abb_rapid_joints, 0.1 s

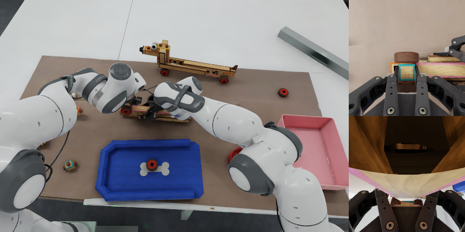R joints 32 42 7 -86 59 143 83, 571 172 35, -1 71 -71, -100 0 0, 64. L joints -25 6 2 -125 20 141 -31, 575 240 94, 26 13 -96, -4 -99 -14, 31. Camera 0 -1 975, 51 1 -86, 6 -100 2
T_ROB_R: MoveAbsJ [31.9,42.2,7.3,-86.3,58.9,143.2,83.1], vmax, fine, tool0;
T_ROB_R: g_MoveTo 64.3;
T_ROB_L: MoveAbsJ [-25.0,5.8,1.8,-124.6,19.7,141.0,-31.3], vmax, fine, tool0;
T_ROB_L: g_MoveTo 31.2;

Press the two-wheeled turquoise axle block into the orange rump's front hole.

T_ROB_R: MoveAbsJ [32.0,42.6,7.3,-86.0,58.9,143.4,83.1], vmax, fine, tool0;
T_ROB_R: g_MoveTo 24.8;
T_ROB_L: MoveAbsJ [-25.6,6.2,2.1,-124.8,23.1,141.2,-35.1], vmax, fine, tool0;
T_ROB_L: g_MoveTo 0.0;
